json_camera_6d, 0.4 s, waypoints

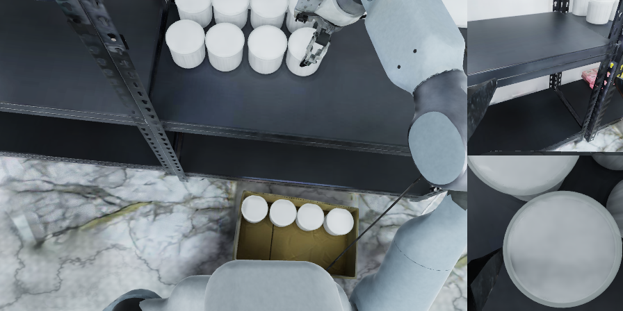R 176 -258 940, -23 20 95, 33 -90 27, 100. L -531 30 813, 48 -73 49, 87 46 -17, 101. Camera 887, 0 -29 -96
{"right": {"position": [0.176, -0.258, 0.940], "rotation": [-0.916, -0.376, -0.138, 0.331, -0.904, 0.270], "gripper": 0.100}, "left": {"position": [-0.531, 0.030, 0.813], "rotation": [0.100, -0.508, -0.856, 0.869, 0.463, -0.173], "gripper": 0.101}}

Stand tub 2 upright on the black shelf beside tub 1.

{"right": {"position": [0.177, -0.262, 0.919], "rotation": [-0.912, -0.386, -0.142, 0.338, -0.901, 0.273], "gripper": 0.101}, "left": {"position": [-0.531, 0.030, 0.813], "rotation": [0.100, -0.508, -0.856, 0.869, 0.463, -0.173], "gripper": 0.101}}
